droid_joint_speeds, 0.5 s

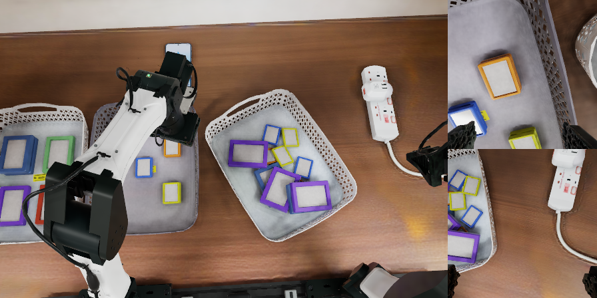R joints -48 77 80 -79 -33 -55, 241 -373 261, 53 23 -82, 25 -96 -11, 88. L joints -20 111 88 -62 0 0, 362 127 110, 9 -3 -100, -32 -95 0, 60. Camera 16 28 905, 36 -1 -93, -4 -100 -1

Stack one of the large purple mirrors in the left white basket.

[0.00, 0.00, 0.00, 0.00, 0.00, 0.00, 0.00, -0.32, 0.21, 0.20, 0.00, 0.09, 1.08, 0.05]
